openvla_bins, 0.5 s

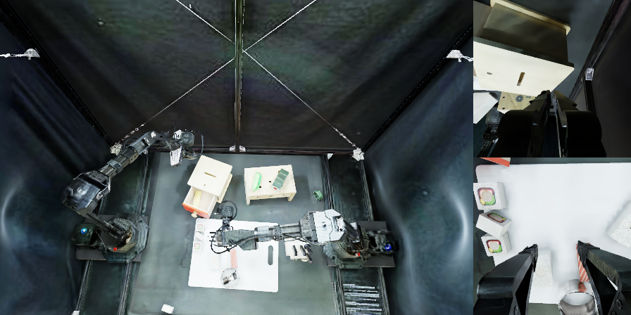R -54 323 1134, -10 25 96, 99 8 8, 43. L -182 -5 1209, 66 33 67, -1 -89 45, 0. Camera 1256, 1 -44 -90

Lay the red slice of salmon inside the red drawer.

149 165 122 133 133 104 178 128 128 128 128 128 128 0
